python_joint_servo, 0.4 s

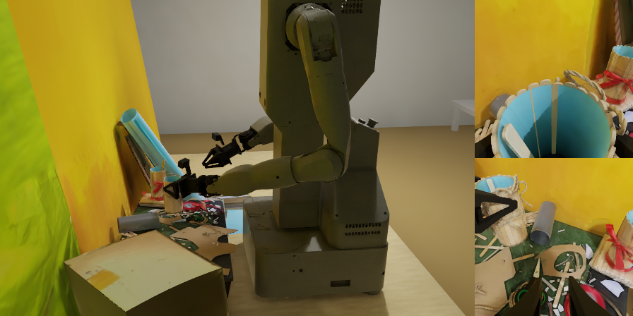R joints 39 -18 9 110 -6 0 5, 345 -167 215, 87 32 -37, 35 -94 0, 23. L joints -11 14 -27 -87 6 -6 10, 487 -12 191, 77 -59 -22, -61 -80 1, 66. Torso joints -573. Base. Camera 417 1848 979, -9 -93 -34, -99 10 0
right.servo_j([0.689, -0.310, 0.155, 1.923, -0.108, 0.000, 0.081])
right.gripper.move(0.023)
left.servo_j([-0.186, 0.243, -0.476, -1.518, 0.106, -0.106, 0.173])
left.gripper.move(0.066)
torso.move(-0.573)
base.move(0.000, 0.000, 0.000)

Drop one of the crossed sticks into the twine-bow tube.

right.servo_j([0.689, -0.310, 0.152, 1.926, -0.112, 0.000, 0.081])
right.gripper.move(0.024)
left.servo_j([-0.104, 0.183, -0.498, -1.432, 0.090, -0.090, 0.168])
left.gripper.move(0.026)
